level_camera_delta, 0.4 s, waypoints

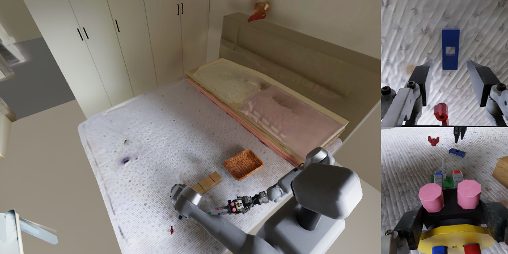R 284 1371 537, -88 46 -12, -21 -14 97, 64. L -66 1430 532, 0 100 -1, 91 -1 -42, 40. Camera 1495, 0 73 69, 100 0 0

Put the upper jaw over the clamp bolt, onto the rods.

R499521495487505491480 L500500500
